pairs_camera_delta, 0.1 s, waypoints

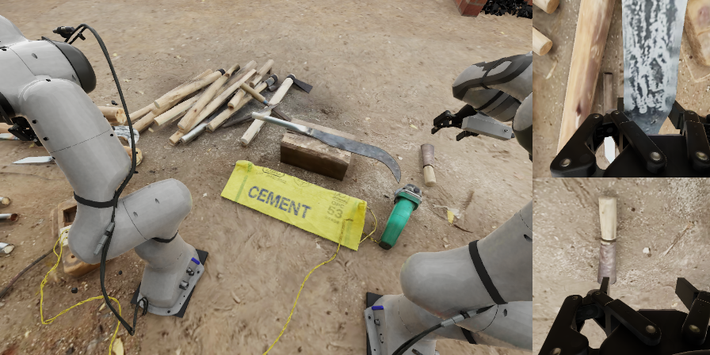R 662 -155 916, -7 40 91, -96 -28 5, 88. L -817 -146 911, 7 64 77, 0 77 -64, 59. Camera 844, 1 -59 -81

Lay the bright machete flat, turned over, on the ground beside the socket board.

R: position x=+24 y=+2 z=+42 rotation rx=-0.8 ry=+4.4 rz=-2.2 grip=+1 | L: position x=-49 y=+14 z=+10 rotation rx=+0.0 ry=+2.3 rz=+1.5 grip=-41
